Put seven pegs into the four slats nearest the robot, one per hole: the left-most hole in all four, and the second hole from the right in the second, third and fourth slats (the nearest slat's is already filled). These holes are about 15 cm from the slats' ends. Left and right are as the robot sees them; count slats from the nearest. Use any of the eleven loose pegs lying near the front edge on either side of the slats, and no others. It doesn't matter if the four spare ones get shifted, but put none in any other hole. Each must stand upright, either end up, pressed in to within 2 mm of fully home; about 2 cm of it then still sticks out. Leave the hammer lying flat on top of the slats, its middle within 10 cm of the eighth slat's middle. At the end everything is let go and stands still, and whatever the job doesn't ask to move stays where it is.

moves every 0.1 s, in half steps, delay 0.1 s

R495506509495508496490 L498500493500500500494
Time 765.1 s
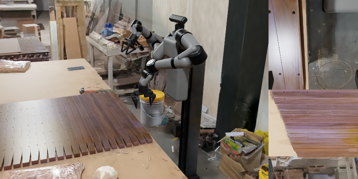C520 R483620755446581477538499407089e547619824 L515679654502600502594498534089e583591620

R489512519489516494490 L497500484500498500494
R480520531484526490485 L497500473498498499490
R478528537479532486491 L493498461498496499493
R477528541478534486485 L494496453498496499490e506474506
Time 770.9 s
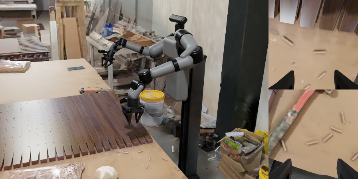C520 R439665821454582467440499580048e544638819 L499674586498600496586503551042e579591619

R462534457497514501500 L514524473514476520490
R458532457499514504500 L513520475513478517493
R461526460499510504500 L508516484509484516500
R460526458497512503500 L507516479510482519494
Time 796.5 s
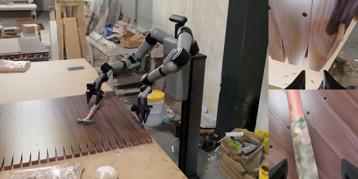C520 R432689691476579443406496535058e503637778 L513691623501584446587526542019e563596626

R499512561502512501500e526520539 L519506477501486509500
R507516556502510501507 L518508481502486507500e520508492
R507506562499512502507 L511504476502482513500e523512489
R500504583499516502500 L505498468500480517500
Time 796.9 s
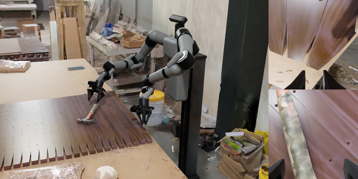C520 R432689702470577444410496543064e508640786 L514690618498584446579535551019e569599623

R501512562502512501500 L514506478502488507500
R508512554502510501500 L519510482504488508500
R508504560499512502500 L511504476502484513500
R500504581501514503500 L512504468501480515500
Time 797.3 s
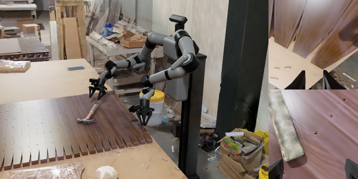C520 R433689715464576446414495550065e513641794 L514689613494584446569543558019e574602621

R503510556501510503500 L519512483502486507500
R508508550499508502500 L521512482502486507505
R507502558497510503500 L514508478504484512505e524508494
R501504579499514504500 L512504466501482515500e525508494
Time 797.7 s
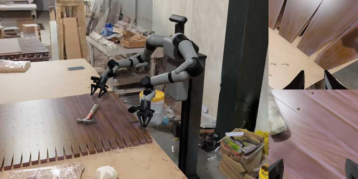C520 R432689729458575449419494558065e520642802 L514690609491584446557549566023e580607619

R505508551500510500500e530510522 L511504476501488509500
R509510546500510500500e532512518 L510504478501488509500
R507504558499512502500 L509508480504484512500
R508506573499514502500 L509506469500480517500
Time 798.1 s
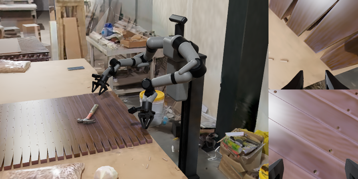C520 R433689739453574452423493564065e525643807 L515689604489583445547553571024e583608618

R508508548500508500500 L513508481501488509500
R510508544499508502500 L515510482502488507500
R507502558497510503500 L508506477502484513500e542564502
R504506576499514502500 L518514475503482514500
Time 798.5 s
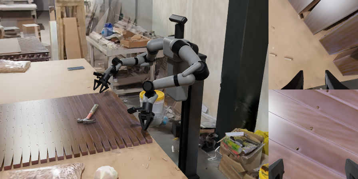C520 R433689751448573455429492570065e532643811 L513687598484581443532559574024e588613618

R512512545498508499500 L531534496506488502500
R511508540498506499500 L527528495506488502500
R506502553497510501500 L509508482503486514500
R504502572499512504500 L507506475503482516500
